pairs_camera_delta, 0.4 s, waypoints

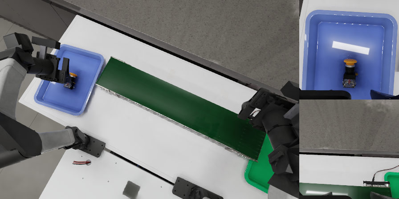R 323 34 491, 30 -53 79, 92 37 -10, 73. L -384 -88 700, 11 -11 99, 97 22 -8, 74. Camera 755, -2 -22 -97

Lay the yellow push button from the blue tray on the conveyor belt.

R: position x=+0 y=+0 z=+0 | L: position x=-3 y=+19 z=+63 rotation rx=-0.4 ry=+0.3 rz=+2.5
